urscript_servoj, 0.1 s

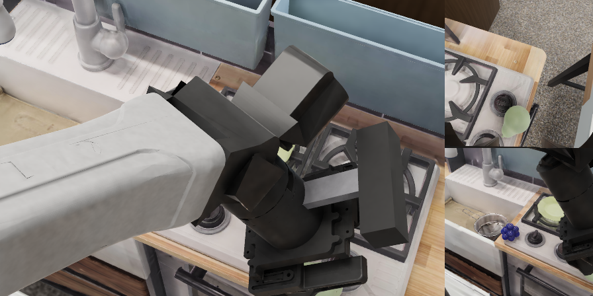R joints -19 78 47 -37 28 45, 236 -139 64, 16 -56 -82, -94 -33 4, 55. Camera 13 -162 606, 49 23 -84, 42 -91 0
servoj([-0.3391, 1.3626, 0.8260, -0.6452, 0.4891, 0.7828])
rq_move(67)

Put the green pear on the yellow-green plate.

servoj([-0.3610, 1.4026, 0.7943, -0.5360, 0.4877, 0.7765])
rq_move(66)
